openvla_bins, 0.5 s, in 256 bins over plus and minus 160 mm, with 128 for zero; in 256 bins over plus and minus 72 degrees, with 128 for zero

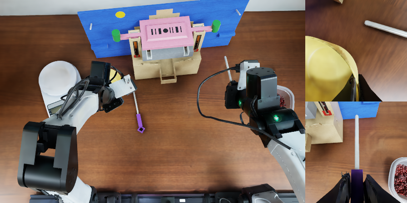R 244 -45 763, -5 -38 92, 100 -5 4, 14. L -139 -21 924, 13 -2 99, 51 86 -5, 5. Camera 895, -1 -35 -94

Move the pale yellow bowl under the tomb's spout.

126 129 128 127 127 127 0 135 125 86 127 128 128 0
